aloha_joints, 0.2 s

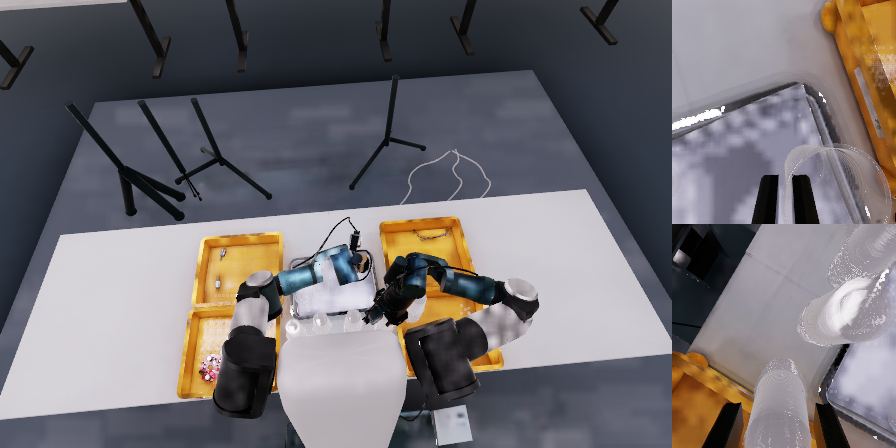R joints -42 -71 35 -139 -79 79 -141, 183 -151 204, -17 30 -94, 86 50 0, 48. L joints -77 19 -65 -78 32 66 28, 421 -89 116, 42 -23 -88, -31 -94 10, 8. Camera -145 6 1334, 52 -2 -85, -9 -100 -2
[-1.344, 0.331, -1.129, -1.358, 0.552, 1.153, 0.481, 0.17, -0.736, -1.244, 0.619, -2.432, -1.384, 1.382, -2.453, 0.99]

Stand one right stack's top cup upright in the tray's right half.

[-1.336, 0.323, -1.135, -1.340, 0.545, 1.136, 0.484, 0.12, -0.724, -1.239, 0.629, -2.421, -1.371, 1.374, -2.463, 1.00]
